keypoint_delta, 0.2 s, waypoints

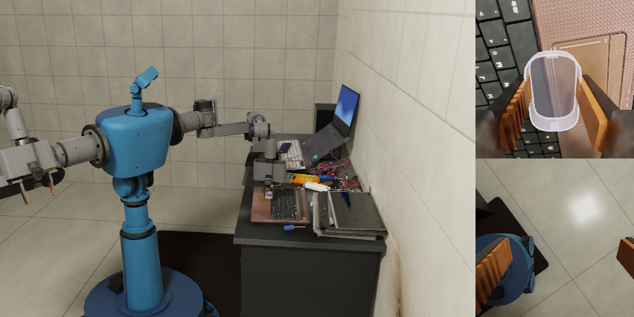R -570 513 1095, 28 93 -26, -67 0 -74, 68. L 138 773 1668, 0 100 -1, -97 0 23, 29. Base. Head 36 52. Camera 834, 0 34 94, 100 0 0

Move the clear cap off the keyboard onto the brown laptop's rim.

R500500500500500500500500500 L488500528503500493496500506 B500500500 E500500
